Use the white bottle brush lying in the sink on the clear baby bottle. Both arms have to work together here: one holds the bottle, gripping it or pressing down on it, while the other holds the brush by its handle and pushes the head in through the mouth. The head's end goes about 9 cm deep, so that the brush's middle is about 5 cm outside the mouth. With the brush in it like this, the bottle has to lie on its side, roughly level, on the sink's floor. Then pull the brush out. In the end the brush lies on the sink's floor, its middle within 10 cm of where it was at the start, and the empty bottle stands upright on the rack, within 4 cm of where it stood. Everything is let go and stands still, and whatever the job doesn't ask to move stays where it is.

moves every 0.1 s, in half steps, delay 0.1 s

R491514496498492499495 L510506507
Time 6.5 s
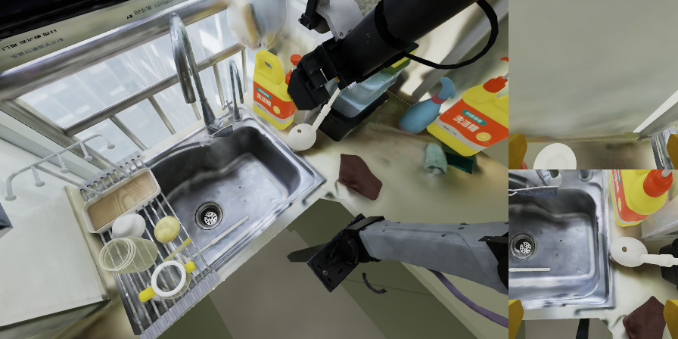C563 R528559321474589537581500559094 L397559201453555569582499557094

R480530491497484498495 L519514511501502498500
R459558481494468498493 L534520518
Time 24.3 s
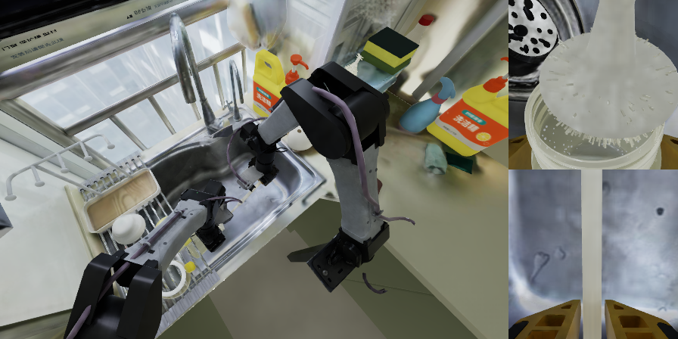C563 R508661320497599488430506571014 L458675272483597482571500430075

R515454549528494488490 L501494498
R511458544527496489490 L504482501
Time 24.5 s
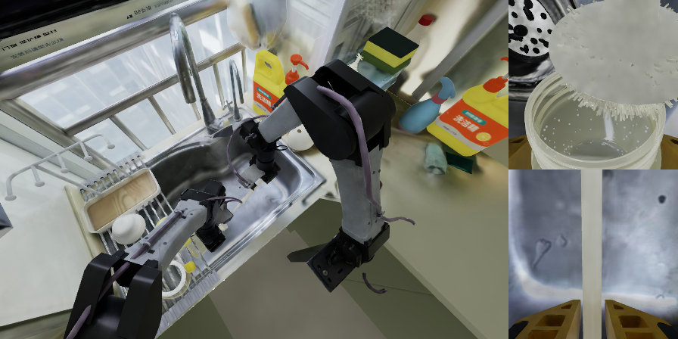C563 R509659322500600492430506571014 L458675272483597482571500430075

R507464539522496493490 L513456509500500500490
R503466534518496495490 L525432524
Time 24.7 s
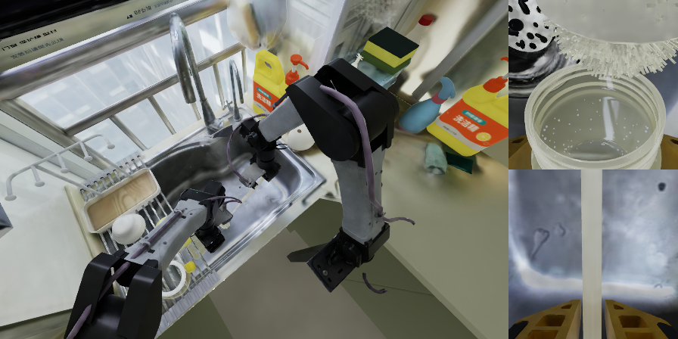C563 R510659323503600495430505571014 L457675270481596477571497430075

R501468530516496499490 L542402551513498495490
R498468530516496499490 L560380578526498491490
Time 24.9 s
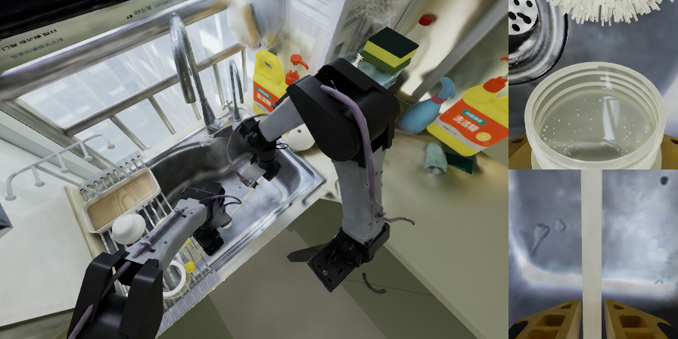C563 R511659323504600495430506571014 L457671269481595474571495430075

R497468529514496500490 L571370591534494487490
R497468529514496500490 L581364590539492483490
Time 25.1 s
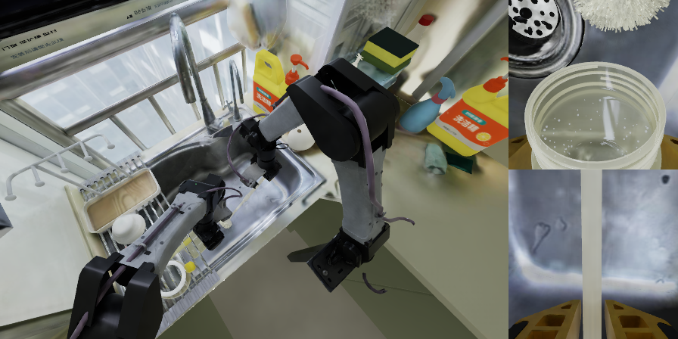C563 R511658323504600496430506571014 L458665275481596478572498431075

R495474525513498502490 L589364593552488478490
R499484516507498500490 L591360590561484472490
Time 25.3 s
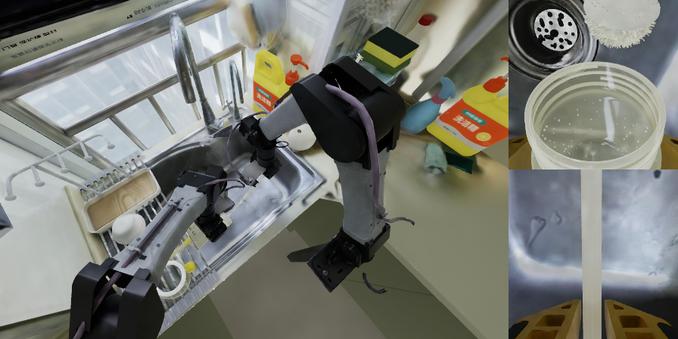C563 R511656325503600500429502570014 L462660280484598485573501432075

R500494507 L584348585573478465490
R499498504 L576330577578474461490
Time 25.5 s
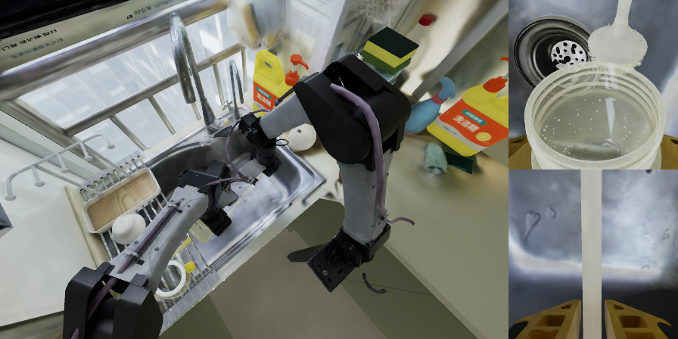C563 R510655326504600501428502570014 L466657287491600502576508436075

L562324558581472461490
L553326539582470462490
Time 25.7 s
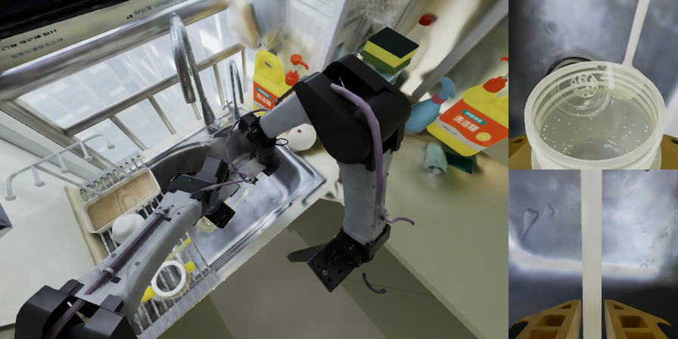C563 R510655327504600502428501570014 L469648294498597524582515444075

R499504494 L537318503578470469490
R496506492498502503490 L521304480574468474490
